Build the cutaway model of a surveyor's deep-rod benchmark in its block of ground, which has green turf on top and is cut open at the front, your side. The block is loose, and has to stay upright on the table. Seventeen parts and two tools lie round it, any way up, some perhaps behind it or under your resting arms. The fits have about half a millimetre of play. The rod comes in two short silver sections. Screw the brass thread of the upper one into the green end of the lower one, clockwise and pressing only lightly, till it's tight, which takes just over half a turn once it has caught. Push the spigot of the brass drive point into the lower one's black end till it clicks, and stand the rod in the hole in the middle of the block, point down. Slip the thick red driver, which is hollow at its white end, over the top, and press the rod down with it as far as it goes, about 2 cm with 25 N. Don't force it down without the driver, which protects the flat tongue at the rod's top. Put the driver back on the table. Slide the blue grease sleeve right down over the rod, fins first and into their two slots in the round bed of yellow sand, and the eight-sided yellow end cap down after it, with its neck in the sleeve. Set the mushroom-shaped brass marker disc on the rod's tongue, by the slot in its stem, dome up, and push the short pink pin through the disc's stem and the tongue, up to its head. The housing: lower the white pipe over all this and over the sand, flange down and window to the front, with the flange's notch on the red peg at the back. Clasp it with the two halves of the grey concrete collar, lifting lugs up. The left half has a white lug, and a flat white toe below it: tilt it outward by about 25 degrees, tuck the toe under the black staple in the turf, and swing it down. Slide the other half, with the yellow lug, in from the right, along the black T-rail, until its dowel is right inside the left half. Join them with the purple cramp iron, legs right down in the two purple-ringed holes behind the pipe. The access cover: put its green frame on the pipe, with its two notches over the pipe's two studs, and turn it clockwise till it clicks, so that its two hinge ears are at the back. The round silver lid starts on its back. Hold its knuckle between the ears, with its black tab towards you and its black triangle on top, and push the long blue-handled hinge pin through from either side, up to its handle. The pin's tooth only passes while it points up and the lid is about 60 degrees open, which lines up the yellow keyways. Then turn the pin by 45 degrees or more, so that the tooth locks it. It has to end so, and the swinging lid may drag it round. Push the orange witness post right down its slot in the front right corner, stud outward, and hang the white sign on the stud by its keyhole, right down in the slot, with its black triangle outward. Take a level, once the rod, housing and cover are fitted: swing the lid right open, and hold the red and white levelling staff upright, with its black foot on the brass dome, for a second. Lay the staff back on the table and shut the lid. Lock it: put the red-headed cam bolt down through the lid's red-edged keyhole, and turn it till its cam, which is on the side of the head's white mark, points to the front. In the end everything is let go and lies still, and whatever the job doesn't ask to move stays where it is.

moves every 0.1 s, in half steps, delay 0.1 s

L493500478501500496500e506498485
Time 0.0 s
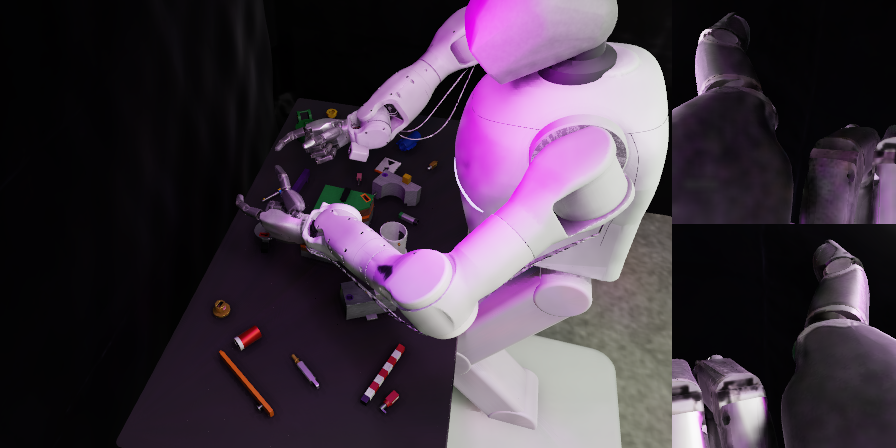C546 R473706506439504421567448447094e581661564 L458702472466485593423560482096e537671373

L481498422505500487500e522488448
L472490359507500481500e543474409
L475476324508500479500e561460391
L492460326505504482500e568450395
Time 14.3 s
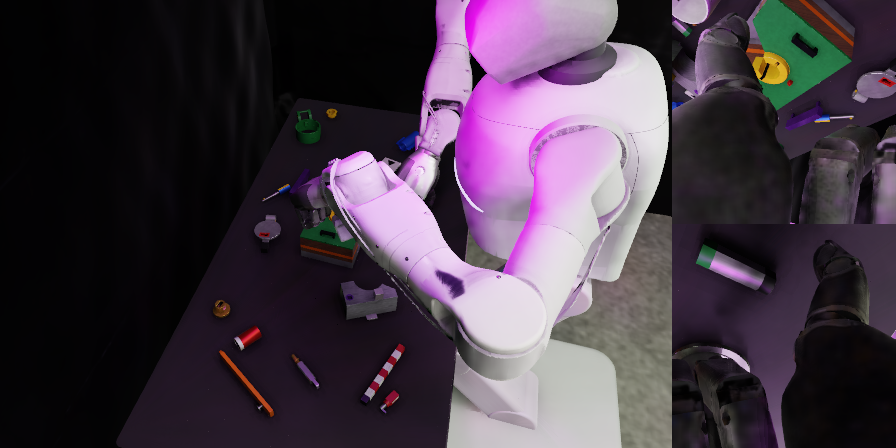C546 R546738488487598513571500571094e575639566 L494695435506600505410503543096e551650344

R511512500508474507500e475482482
R506508502503484503500e485488488
R504502501502494501500e495494496
hold
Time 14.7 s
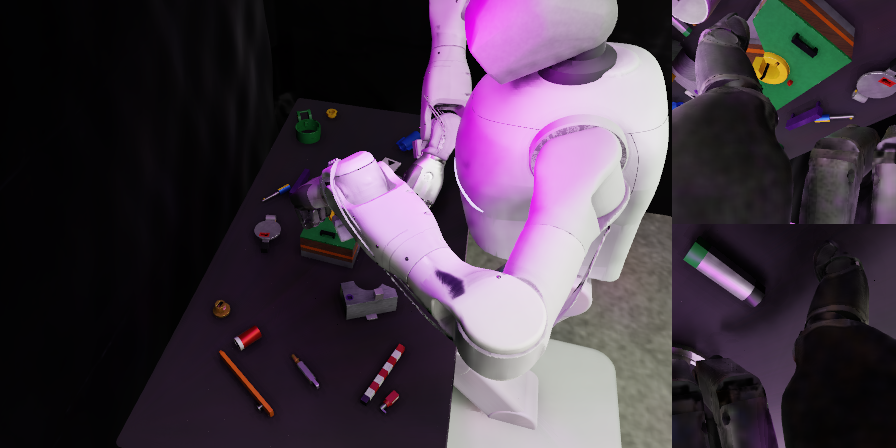C546 R548740488480597515558500581094e570635562 L494695435506600505410503543096e551650344

hold
hold
hold
R497502501500500500484
R497502501500500500484
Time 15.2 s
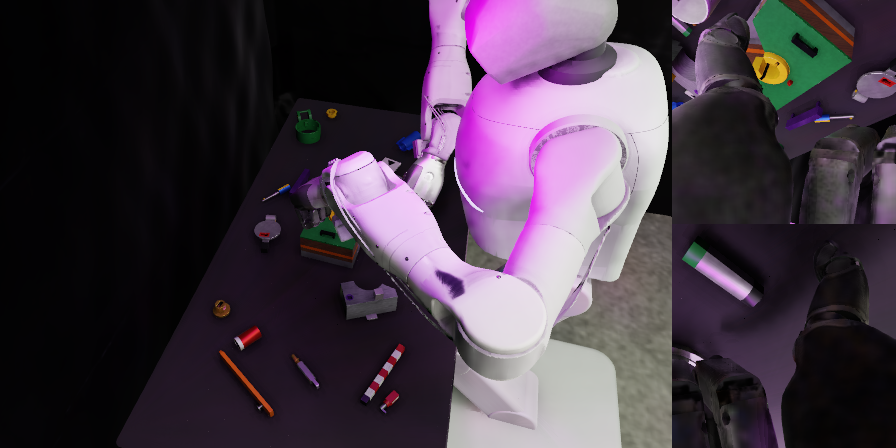C546 R548741488480597515558499581085e570635562 L494695435506600505410503543096e551650344

R500502500500500500478
R501502498500500500485
R499502497499500502479e487490489
R498502499499500502486e485488488
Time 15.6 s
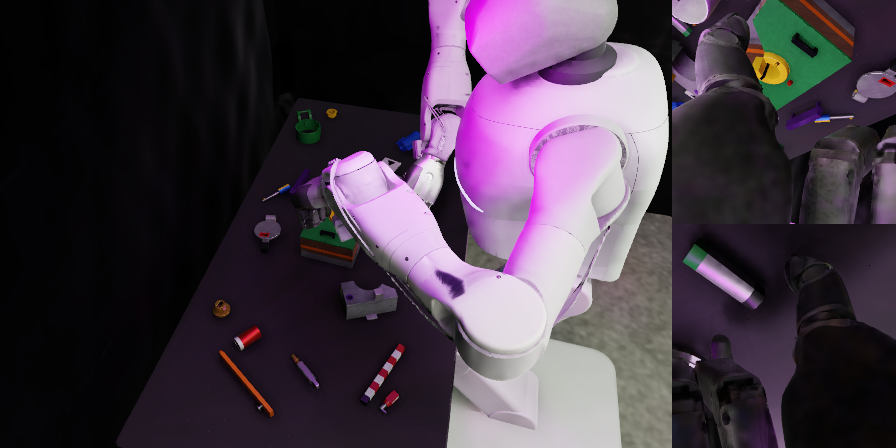C546 R548741488480597515558500581057e569635562 L494695435506600505410503543096e551650344

R498502499500498500478
R498502499500500500485
R498510499498500499493
R496518499
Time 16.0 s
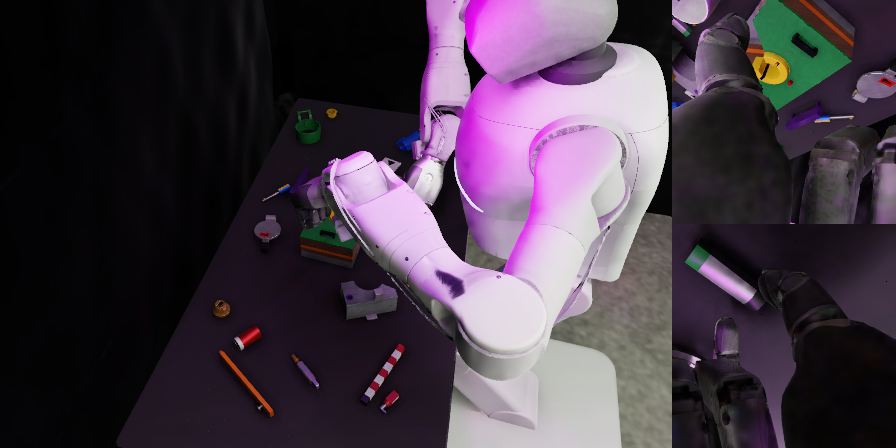C546 R547742488479597515558500581030e567634560 L494695435506600505410503543096e551650344

R496520499
R496518499
R497516497e484504485
R499512497499500502489e486500486
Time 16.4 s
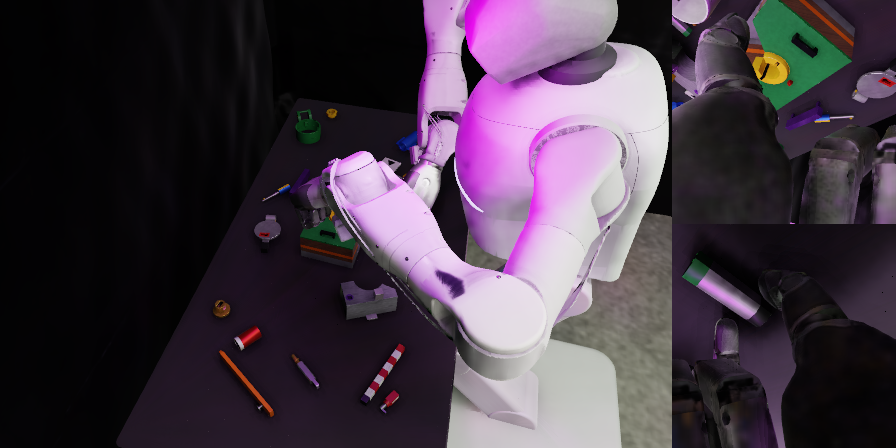C546 R547746488480597514558500582030e566637559 L494695435506600505410503543096e551650344

R500508500500500500489
R500506500500500500494
R501506498
R501502498500500500484
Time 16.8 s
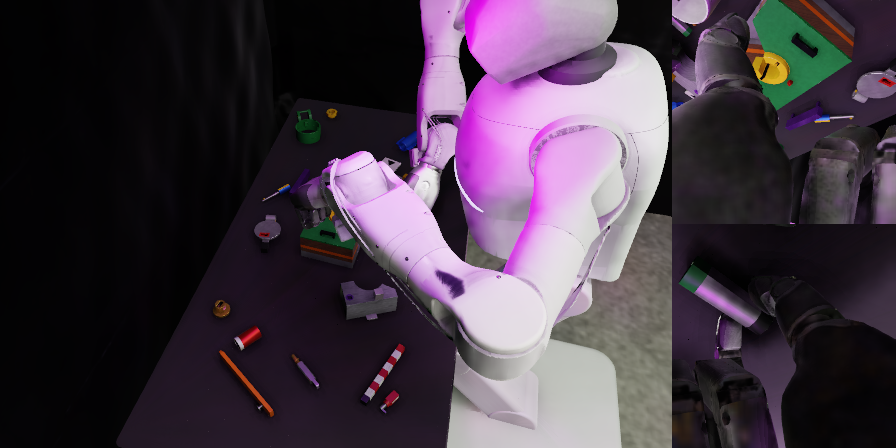C546 R547748488479597514558500581017e564637557 L494695435506600505410503543096e551650344

R500500500500500500484
R500500500500500500490
R500500500500500500490
R500500500500500500490
R500488500
R500476500
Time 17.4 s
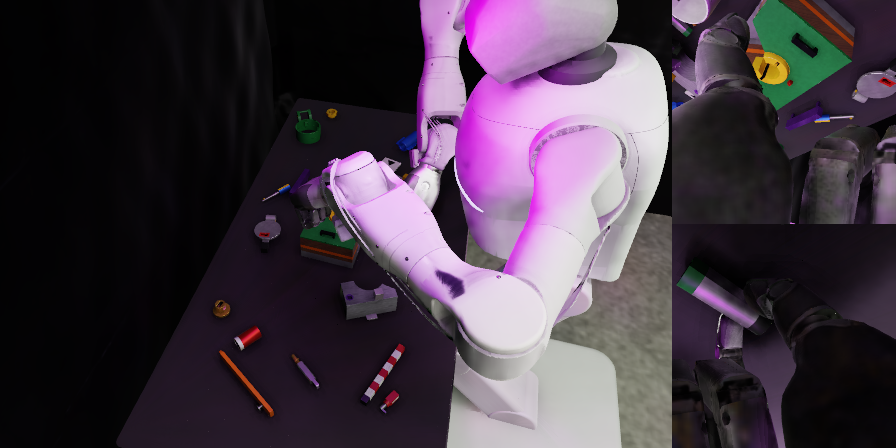C546 R547747488479597514558500582012e564637557 L494695435506600505410503543096e551650344

R499472502
R499472502
R500484500
R500494500
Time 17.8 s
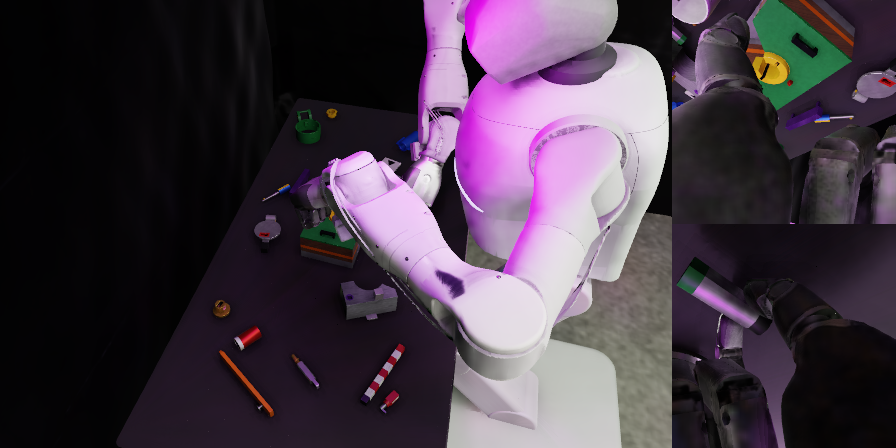C546 R547742488479597514558500582012e566633559 L494695435506600505410503543096e551650344

hold
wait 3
L500504500503500499500e503500499
L498510499505496498500e506502496
L494520498510492495500e510504495
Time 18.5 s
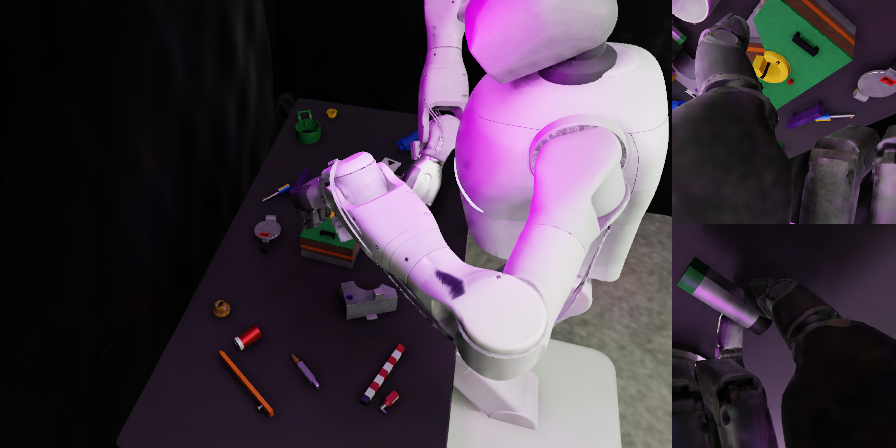C546 R547741488479597514558500581012e566633559 L494696436507600507410503543096e551650344

L493530497517486494500e514506492
L492540493521482491500e519508490
L488546487523478491500e521508489
L486552480523472491500e524506488
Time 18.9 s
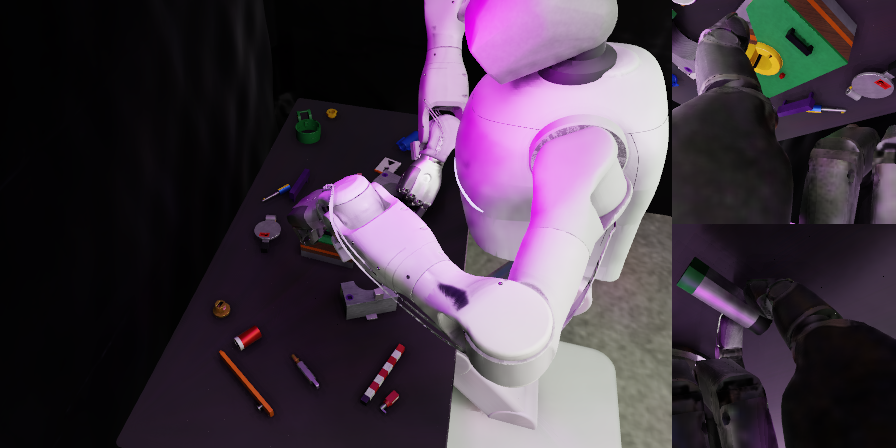C546 R547741488479597514558500581012e566633559 L492703435510597521406503533096e555651342

L484558468523466491500e527504487
L480562456523462491500e527502485
L479564443522460493500e529500485
L481566431519456496500e529498485
